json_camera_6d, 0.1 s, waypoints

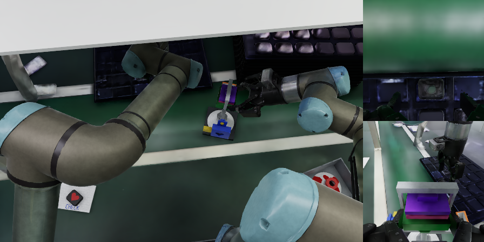R 163 -71 947, -76 9 64, 23 -89 40, 67. L -79 -155 1142, 0 43 90, -99 11 -6, 88. Camera 1024, 0 -43 -90
{"right": {"position": [0.163, -0.071, 0.947], "rotation": [-0.604, -0.449, -0.659, 0.230, -0.889, 0.396], "gripper": 0.067}, "left": {"position": [-0.079, -0.155, 1.142], "rotation": [0.128, 0.896, -0.425, -0.992, 0.115, -0.056], "gripper": 0.088}}

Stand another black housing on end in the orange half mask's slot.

{"right": {"position": [0.167, -0.065, 0.955], "rotation": [-0.597, -0.447, -0.666, 0.230, -0.891, 0.391], "gripper": 0.057}, "left": {"position": [-0.079, -0.155, 1.141], "rotation": [0.124, 0.897, -0.425, -0.992, 0.111, -0.055], "gripper": 0.088}}
